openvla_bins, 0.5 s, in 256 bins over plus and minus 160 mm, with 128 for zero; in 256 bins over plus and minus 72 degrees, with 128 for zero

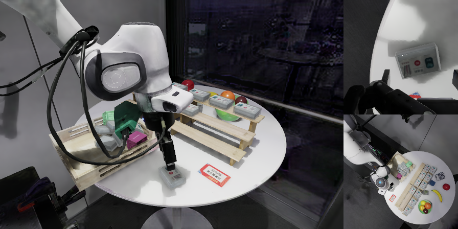R -13 124 538, 14 88 46, -23 -42 88, 83. Camera 453, -1 -87 -49

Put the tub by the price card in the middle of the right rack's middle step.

128 136 131 131 115 120 255
